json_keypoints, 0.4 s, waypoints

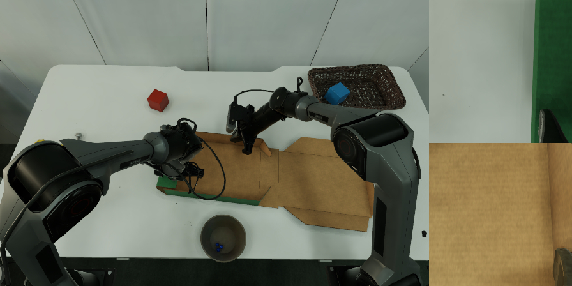R 408 -53 42, 5 50 -86, 99 -14 -2, 2. L 276 140 75, 8 30 -95, -14 -94 -31, 28. Camera -1 17 750, 49 -1 -87, -2 -100 0
{"right": {"points": [402.0, -113.4, 145.8, 397.1, -51.7, 42.4, 419.4, -54.9, 41.9]}, "left": {"points": [267.4, 104.8, 189.3, 273.0, 117.8, 67.8, 279.9, 163.1, 82.5]}}

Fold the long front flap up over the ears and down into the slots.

{"right": {"points": [391.2, -114.8, 124.1, 380.1, -56.0, 19.6, 399.9, -58.4, 18.0]}, "left": {"points": [272.8, 131.2, 193.5, 276.1, 120.1, 66.6, 288.3, 202.1, 88.8]}}
